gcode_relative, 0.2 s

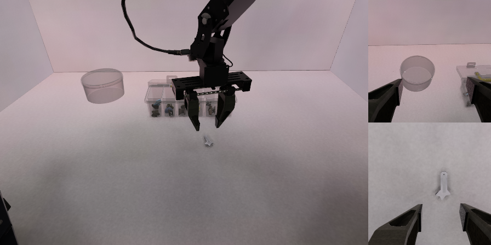R 277 -37 65, 0 0 -100, 24 -97 0, 38. L 270 268 335, 90 -12 -42, -9 -99 10, 69. Camera -101 11 337, 81 1 -59, 1 -100 -1

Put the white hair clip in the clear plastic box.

T1 G91 G1 X1.6 Y0.7 Z-20.0 A0.0 B0.0 C0.0 S37.1
